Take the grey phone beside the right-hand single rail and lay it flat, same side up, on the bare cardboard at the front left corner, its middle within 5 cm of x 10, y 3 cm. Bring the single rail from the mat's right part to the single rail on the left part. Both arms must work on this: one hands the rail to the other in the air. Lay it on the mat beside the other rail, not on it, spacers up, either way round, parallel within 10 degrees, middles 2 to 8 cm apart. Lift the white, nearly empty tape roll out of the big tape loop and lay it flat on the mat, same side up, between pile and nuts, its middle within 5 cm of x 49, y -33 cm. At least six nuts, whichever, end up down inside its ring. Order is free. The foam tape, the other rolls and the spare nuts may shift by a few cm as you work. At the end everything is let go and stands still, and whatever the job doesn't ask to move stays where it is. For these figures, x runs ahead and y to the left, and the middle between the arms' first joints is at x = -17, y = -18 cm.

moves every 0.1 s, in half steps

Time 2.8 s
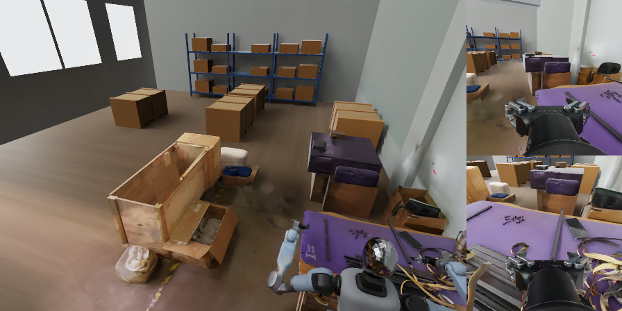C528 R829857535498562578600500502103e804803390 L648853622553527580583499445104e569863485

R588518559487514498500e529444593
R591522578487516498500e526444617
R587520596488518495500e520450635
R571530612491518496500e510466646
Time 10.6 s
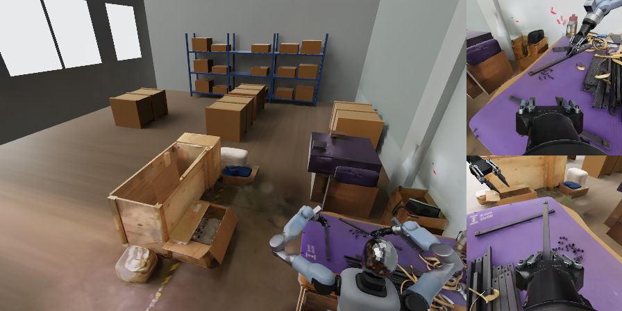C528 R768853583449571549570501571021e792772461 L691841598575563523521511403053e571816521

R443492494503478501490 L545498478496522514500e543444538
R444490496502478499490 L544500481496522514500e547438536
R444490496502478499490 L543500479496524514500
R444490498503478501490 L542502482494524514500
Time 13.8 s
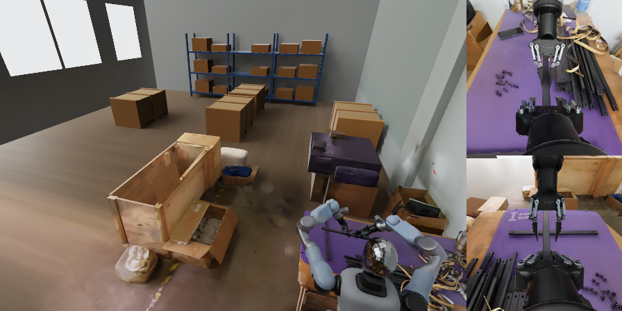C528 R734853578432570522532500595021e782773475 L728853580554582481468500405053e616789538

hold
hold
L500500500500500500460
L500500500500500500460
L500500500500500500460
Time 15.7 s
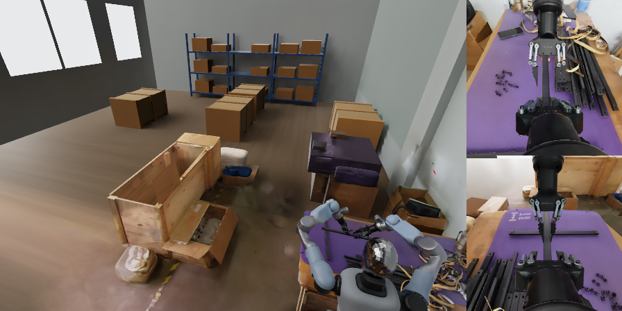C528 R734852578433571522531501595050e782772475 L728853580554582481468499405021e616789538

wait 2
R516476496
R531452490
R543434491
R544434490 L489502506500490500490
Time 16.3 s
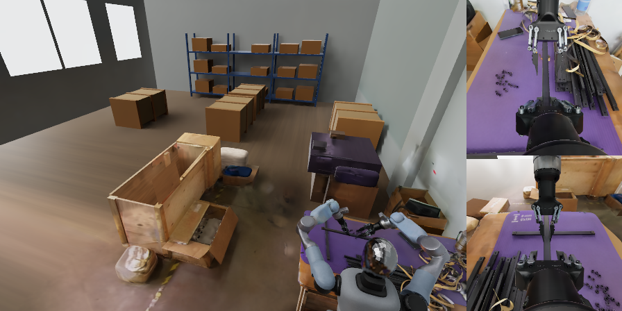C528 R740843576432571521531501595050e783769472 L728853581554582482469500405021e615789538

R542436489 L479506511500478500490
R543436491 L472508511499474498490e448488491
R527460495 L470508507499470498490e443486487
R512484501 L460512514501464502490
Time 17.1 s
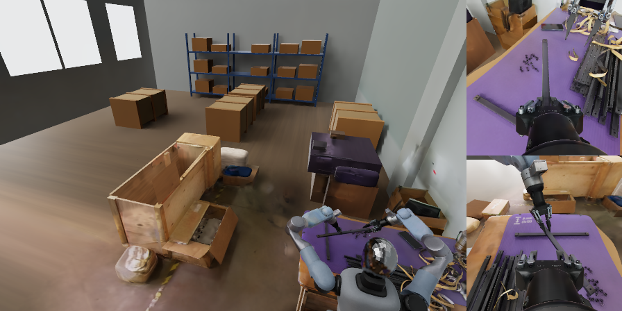C528 R746834574433571522532501595050e784767470 L714857588557581510519499402021e596782532

L453514518502462504490
L456514515499462503490e476466481
L457514514499464503490e480474484
L458512518501464502490
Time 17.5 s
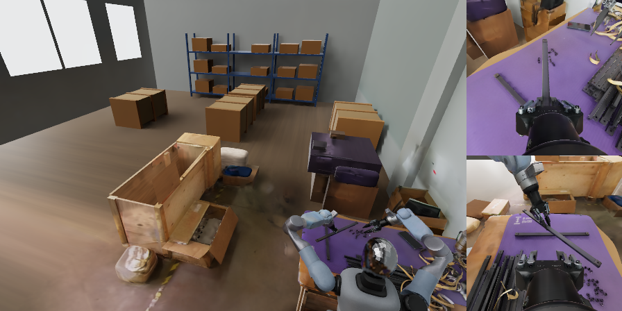C528 R746834574433571522532501595050e784767470 L705860593551582526546499411021e591776529

L458512515500462500490
L462512514500462500490e492480489
L465510514502464499490e502470490
L459510517504464503490
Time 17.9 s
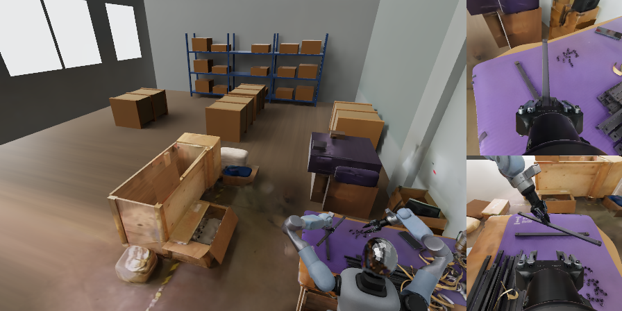C528 R746834574433571522532501595050e784767470 L697862597542582539569499428021e589774527

L461514516501462502490
L463516515500462500490
L461524516500462500490e513490502
L462532514499464503490e519496506
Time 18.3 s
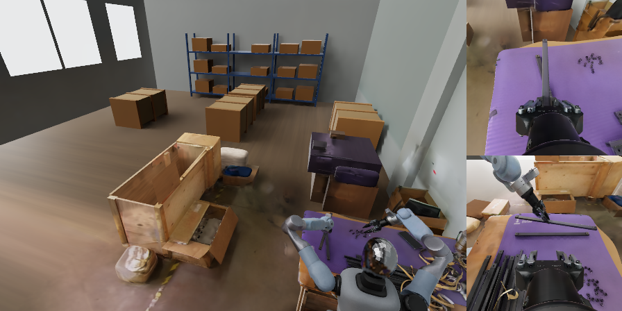C528 R746834574433571522532501595050e784767470 L689866600529582549587499451021e590773527

L465540514499468503490
L474548514500472500490
L482554509500482500490
L490550503501490502490
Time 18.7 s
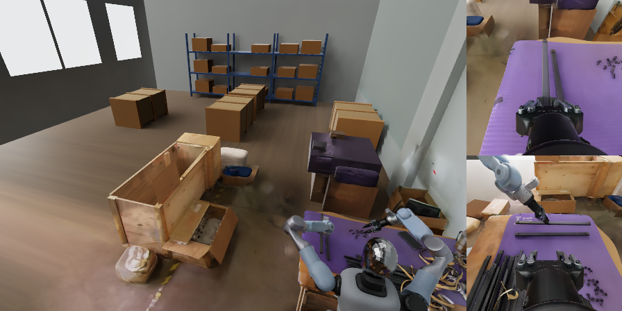C528 R746834574433571522532501595050e784767470 L684875603520582554594499467021e592776530

L493540504501494502490
L498522501e502522508
L499516503e498522505
L501516502
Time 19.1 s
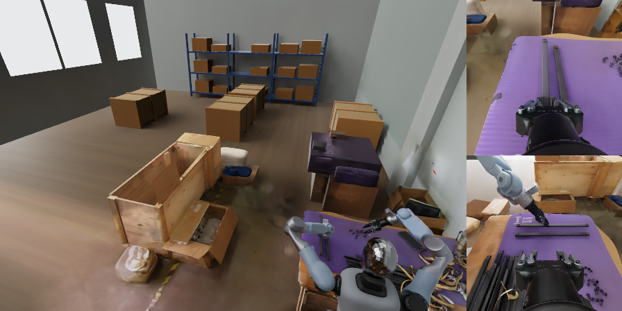C528 R746834574433571522532501595050e784767470 L683880603519582554595499468021e593780531

L499518503
L502516504
L502516504
L501516502
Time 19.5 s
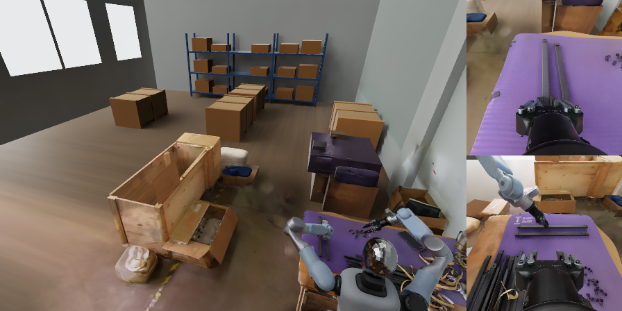C528 R746834574433571522532501595050e784767470 L683883603519582554595499469021e593782532

L501516502
L501510502
L500508500
L501506497
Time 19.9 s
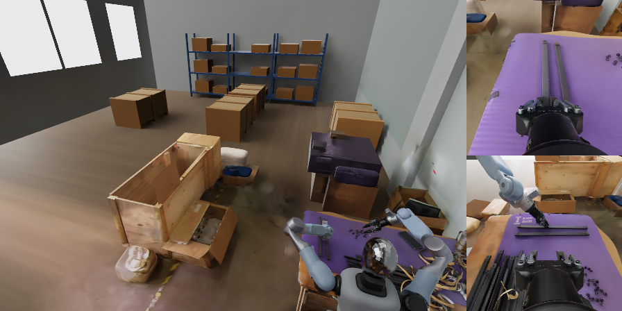C528 R746834574433571522532501595050e784767470 L683884603519582555595499468021e594782532

L501506497
L501506497
L501506497
L499506498
L499506498
L499506498
L499506498
L498506496
L498506496
L498506496
L498506496
L498504496498498501522
L498504496498498501522
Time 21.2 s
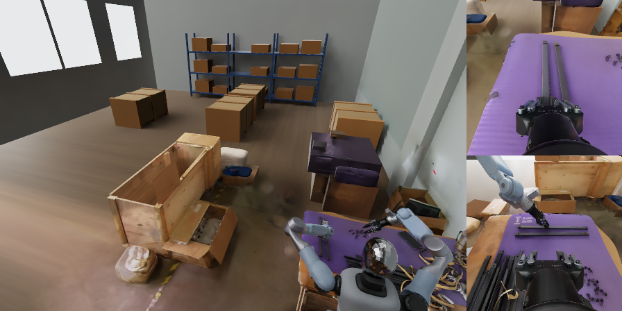C528 R746834574433571522532501595050e784767470 L684884603519581555595499468029e594782532

L496506497498500501520
L491506500498500501507
L491506500
L491506500
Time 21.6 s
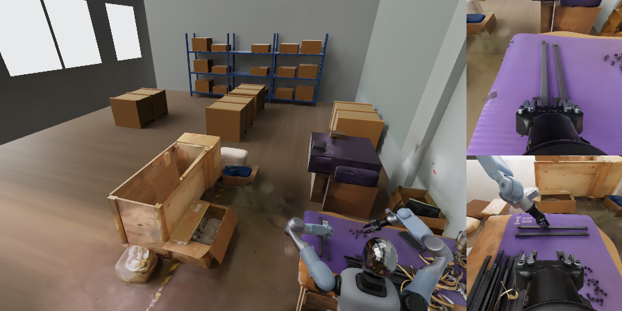C528 R746834574433571522532501595050e784767470 L684884603520581555595499468041e594782532

L491506500
L491506500
L491478500
L491450500
L487428505
L485414510
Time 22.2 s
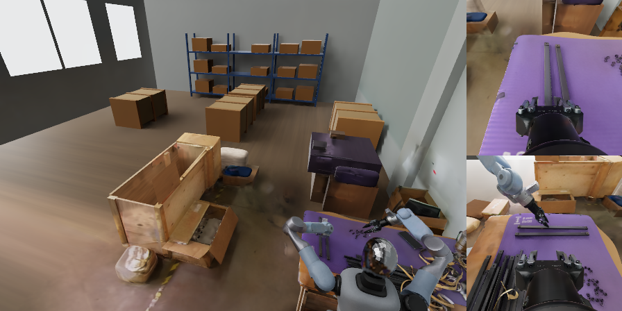C528 R746834574433571522532501595050e784767470 L680877602518583553595500469042e591779530

L469434514e452496478
L463454515e450508479
L456470512
L458470511
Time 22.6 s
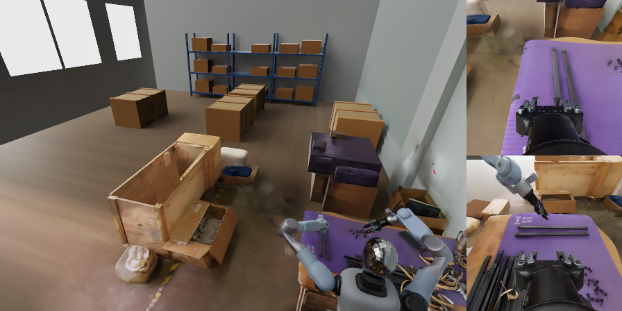C528 R746834574433571522532501595050e784767470 L671871604518583553595500469042e582779525

L459466513
L457468514
L457468514
L456468515
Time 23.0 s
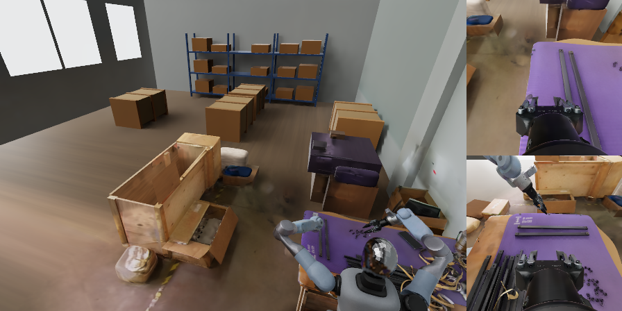C528 R746834574433571522532501595050e784767470 L661867606518583553595500469042e574779521

L459468513
L467472511
L476474510
L490480507
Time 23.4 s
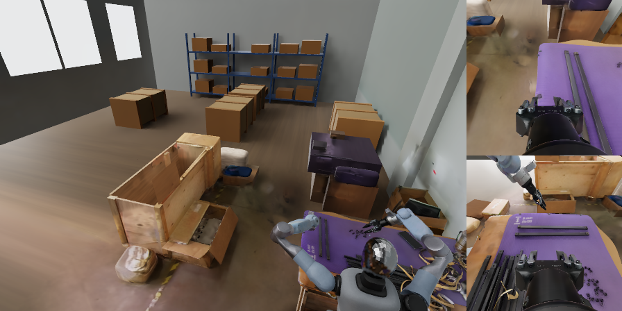C528 R746834574433571522532501595050e784767470 L654865607518583553595499469042e569780517

L490480507
L490480507e496482488
L489480508e496478488
L491478509
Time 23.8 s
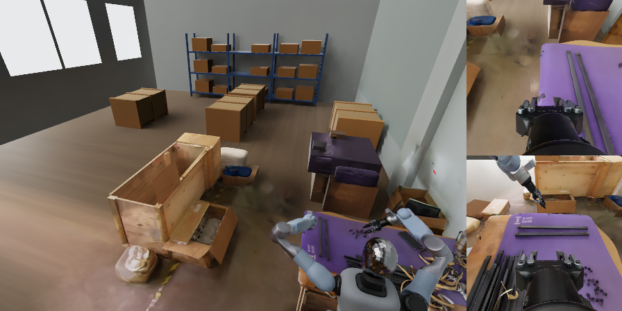C528 R746834574433571522532501595050e784767470 L651864608518583553595499469042e568778515

L493480508
L491480509
L491482509
L498482508e502484495
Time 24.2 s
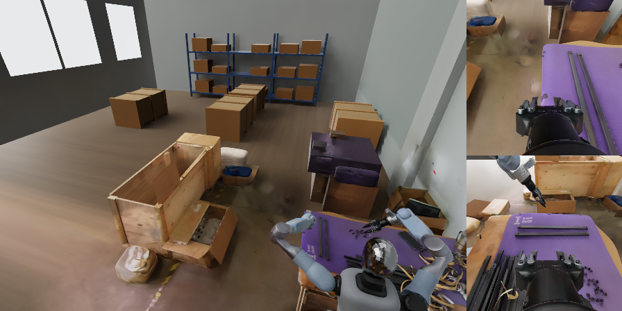C528 R746834574433571522532501595050e784767470 L649863608518583553595499469042e567778514

L502484508e504484495
L506484508
L507484505
L507484505
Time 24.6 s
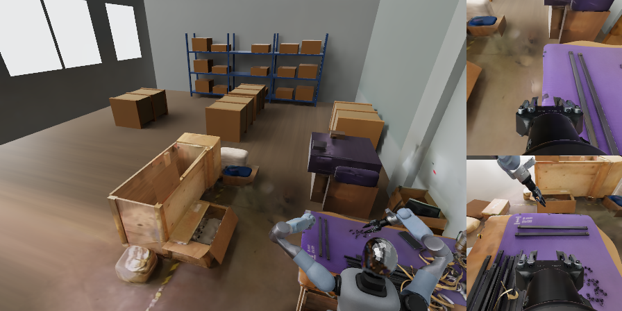C528 R746834574433571522532501595050e784767470 L648863608518583553595499469042e567776514

L507486505
L506490503
L506492503
L504494503
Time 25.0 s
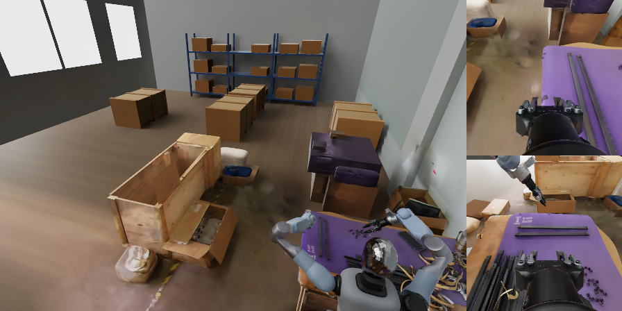C528 R746834574433571522532501595050e784766469 L649861609519582554595499469042e567776514

hold
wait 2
R510500493501498497500e503496494
R534502475503496489500e507482478
R568500448504494478500e511462453
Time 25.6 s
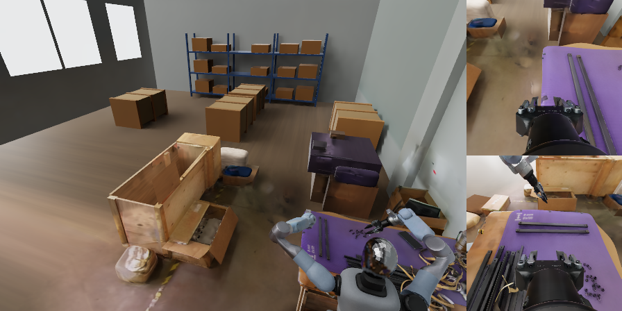C528 R751834571437574521530498595050e785764466 L649861609519582554595499468042e567776514

R601500417504492469500e517448430
R621498388502488465500e517440409
R638502359500486462500e517440391
R640506333495484462500e517444375
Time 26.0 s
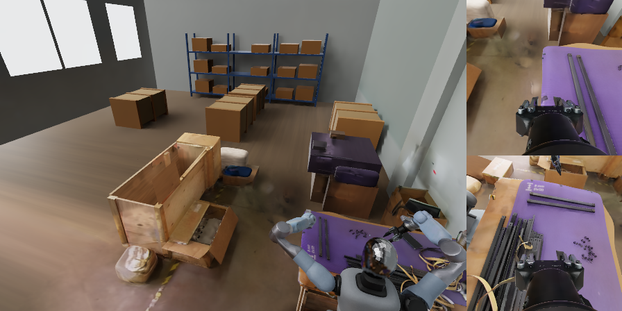C528 R778835547457589517520490598050e788753448 L649861609519582554595499468042e567776514

R630514311494480467500e515456363
R611526296492478472500e513472355
R585540289489476479500e512490353
R551550298489472488500e510508361
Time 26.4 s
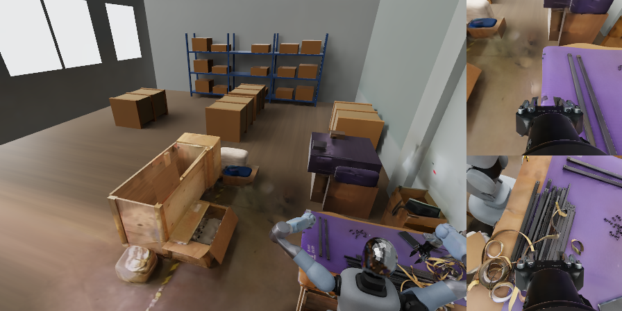C528 R801841507474596506502494600050e791749420 L649861609519582554595499468042e567776514

R521562314490466494500e508522371
R495568337492464498500e509534384
R475568364494464501500e508542400
R462562391496466505500e508544421
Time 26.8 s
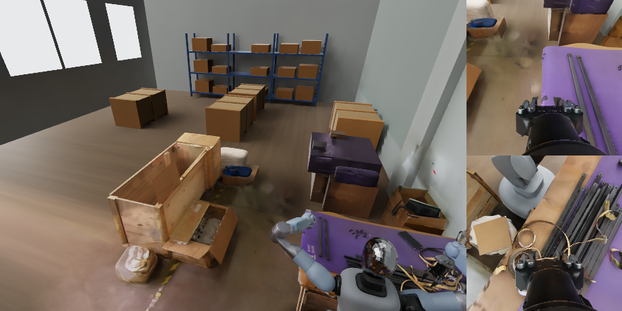C528 R803854475477597495478500597050e793755398 L649861609519582554595499468042e567776514

R459552420496470505500e507540442
R465538446497476504500e506534460
R473522471499484503500e504522478
R485510490501492502500e502510490
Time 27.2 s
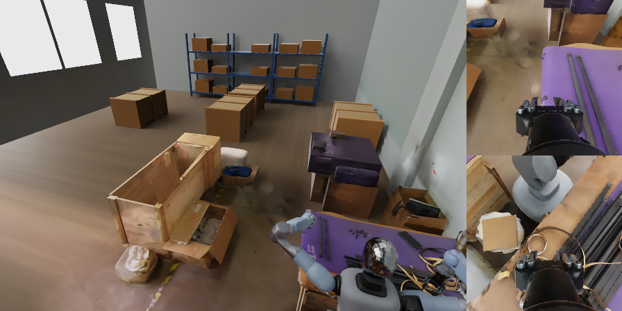C528 R798860465477597490464501593050e793760390 L649861609519582554595499468042e567776514

R495504498
R496502500
R496502500
R496502500
R496502500
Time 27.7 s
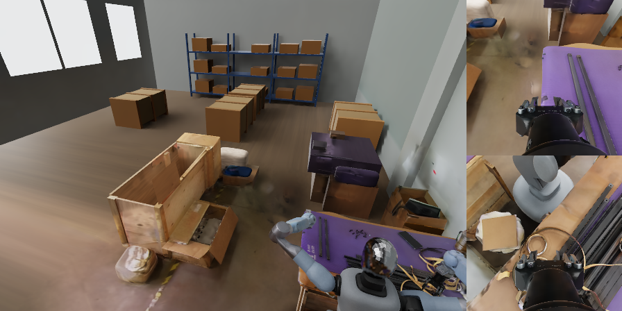C528 R797861465476597490464501593050e793760390 L649861609519582554595499468042e567776514

hold
hold
hold
hold
R491520496500500500477
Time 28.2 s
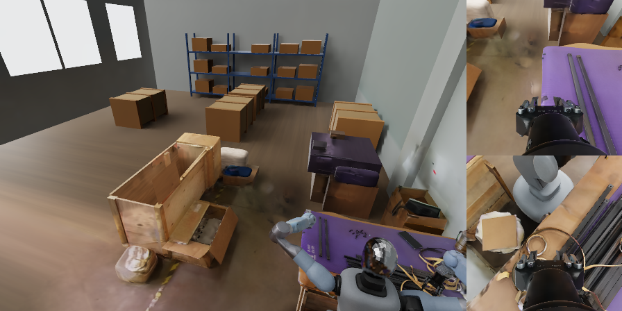C528 R797861465477597490463500593047e794761390 L649861609519582554595499468042e567776514

R481540494500500500477
R474550489499500503483e502498508
R475550491499500503495e501494511
R484552488
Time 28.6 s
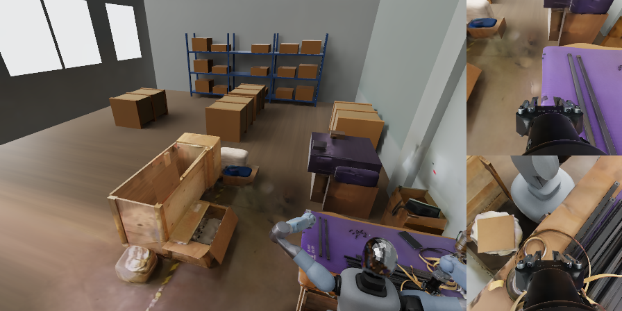C528 R793871464476597491463500593028e794762391 L649861609519582554595499468042e567776514

R485554492
R490550494
R494544497
R499536498
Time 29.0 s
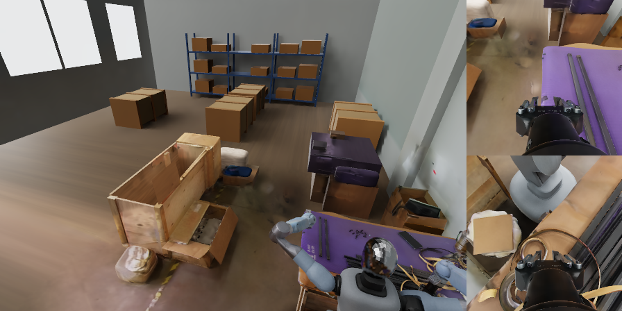C528 R792880463476597490463500593027e797767391 L649861609519582554595499468042e567776514

R499520498
R502514499
R503516501
R500518500
